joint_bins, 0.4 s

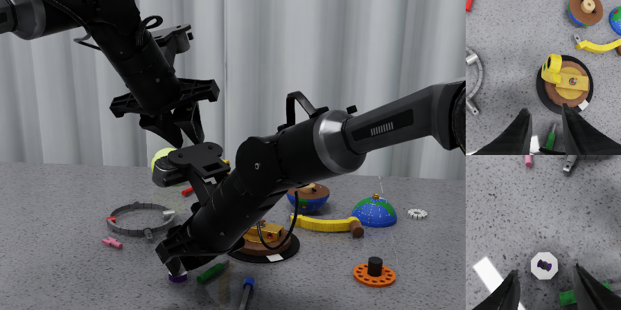R joints 50 100 -69 4 21 -2, 314 56 36, 41 49 -77, 77 -64 0, 40. L joints -29 99 -101 -3 61 -20, 394 70 175, 47 -31 -83, -21 -95 23, 23. Camera -311 -83 391, 94 12 -32, 13 -99 0

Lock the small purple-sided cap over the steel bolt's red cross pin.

128 128 128 127 128 129 102 128 128 128 128 128 128 61
